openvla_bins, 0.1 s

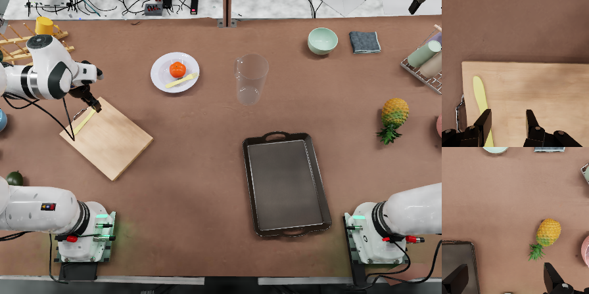R 569 -374 721, 0 45 89, 100 -7 3, 89. L -511 -164 1053, -1 38 93, 80 56 -22, 45. Camera 1026, -2 -36 -93

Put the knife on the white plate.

128 128 128 128 128 128 254 119 133 128 128 126 125 128
